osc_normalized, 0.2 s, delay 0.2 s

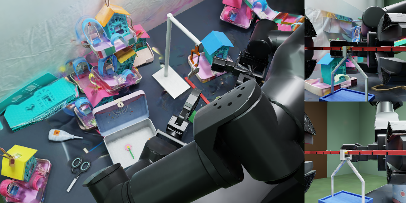R 116 -9 130, -36 93 1, 0 1 -100, 28. L 253 -2 131, 28 -96 0, 0 0 -100, 4. Camera -22 469 1084, 33 -33 -89, -70 -71 0

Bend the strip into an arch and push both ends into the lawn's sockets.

[-0.012, 0.027, 0.003, 0.000, 0.000, 0.000, 0.33, 0.000, 0.000, 0.000, 0.000, 0.000, 0.000, 1.00]
